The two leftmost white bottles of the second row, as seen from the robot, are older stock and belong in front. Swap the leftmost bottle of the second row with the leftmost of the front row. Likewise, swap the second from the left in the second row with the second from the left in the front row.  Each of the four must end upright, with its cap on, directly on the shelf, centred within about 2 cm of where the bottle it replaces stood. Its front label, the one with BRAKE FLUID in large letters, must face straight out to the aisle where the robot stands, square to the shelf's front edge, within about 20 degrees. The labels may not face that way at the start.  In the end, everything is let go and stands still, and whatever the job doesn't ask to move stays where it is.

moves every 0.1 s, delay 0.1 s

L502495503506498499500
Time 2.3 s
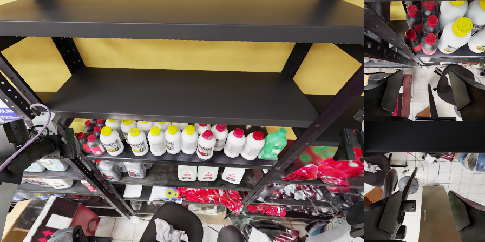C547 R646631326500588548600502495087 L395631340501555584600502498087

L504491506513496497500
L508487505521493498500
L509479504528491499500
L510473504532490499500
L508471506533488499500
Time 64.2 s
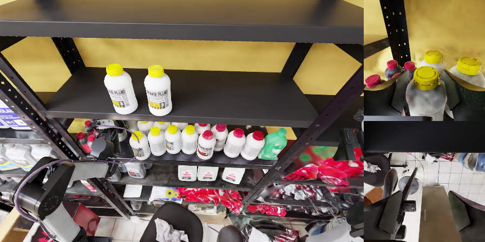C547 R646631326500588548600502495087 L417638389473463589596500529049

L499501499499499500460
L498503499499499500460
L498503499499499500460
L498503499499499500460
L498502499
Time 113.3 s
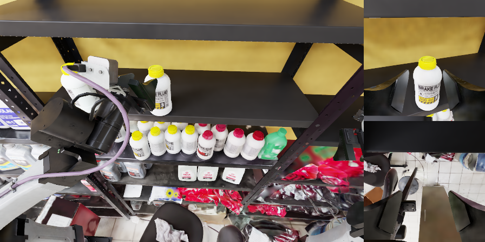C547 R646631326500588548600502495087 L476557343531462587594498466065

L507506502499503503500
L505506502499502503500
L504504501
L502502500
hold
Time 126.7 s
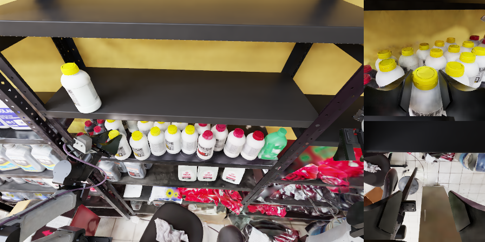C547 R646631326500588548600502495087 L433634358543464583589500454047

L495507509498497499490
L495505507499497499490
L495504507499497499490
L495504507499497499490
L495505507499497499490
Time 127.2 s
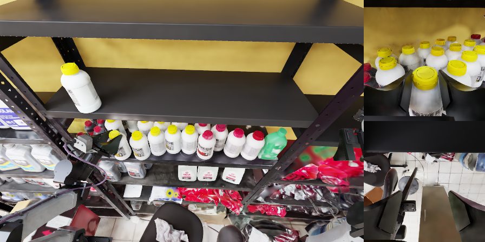C547 R646631326500588548600502495087 L433634358543464583589500454047

L495505506499497499490
L495502505499497499490
L495499503
L496498502
L497498501
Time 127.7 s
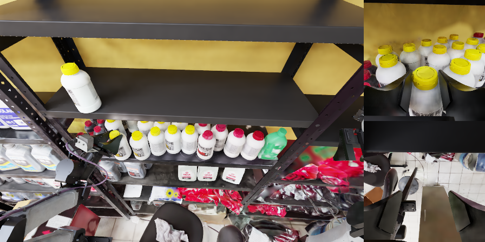C547 R646631326500588548600502495087 L432636360541465584590499456047

L498498501
L499498500
hold
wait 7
L503498506501501500490
L506497512502501500490
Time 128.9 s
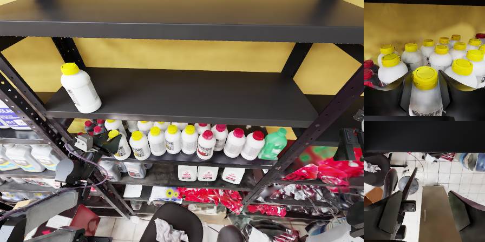C547 R646631326500588548600502495087 L431635360540465585590498457047

L509500520
L512505524
L512508525499501501490
L513507525
L513504524
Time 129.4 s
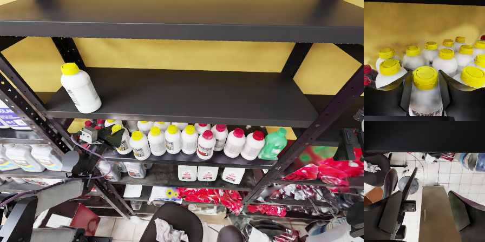C547 R646631326500588548600502495087 L433636370540466585590498457047

L512504523
L512504521501499501490
L511503518
L510503514
L509505512
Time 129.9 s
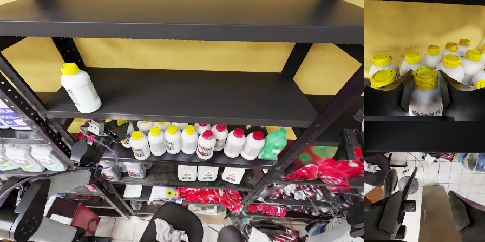C547 R646631326500588548600502495087 L436635378540465585590497457047

L508507511
L509509510
L508508509
L507510506
L506512503
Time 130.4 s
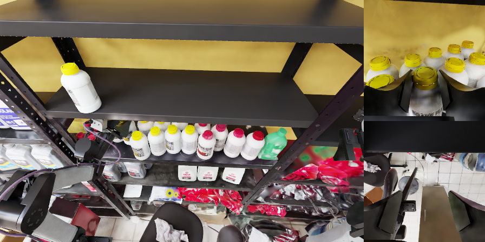C547 R646631326500588548600502495087 L437636382539465585590497457047

L506512501
L506511500
L505509500
L505509500
L505509500
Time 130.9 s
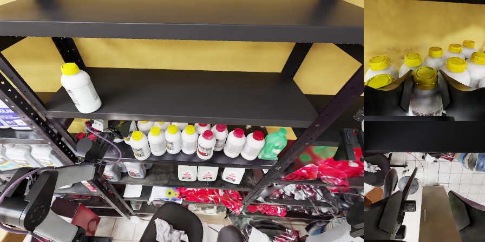C547 R646631326500588548600502495087 L437637382539464585590497458047

L506510500
L505509499
L503506499
L500503499
L499504499
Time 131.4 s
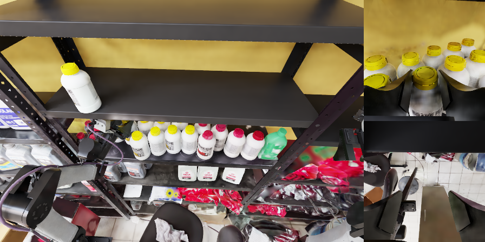C547 R646631326500588548600502495087 L439638382540464584590499457047

L500505499
L500505499
L500505499
L500505499
L500505499
L500504499
L500503499
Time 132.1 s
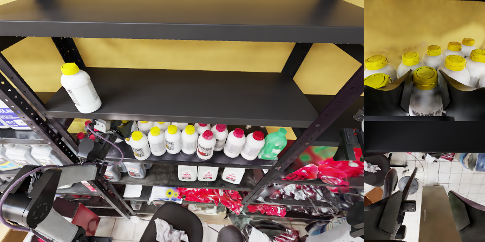C547 R646631326500588548600502495087 L438638382540464585590499457047

L500503500
L500503500
L500503500499500500514
L500503500499500500509
L500503500499500500508
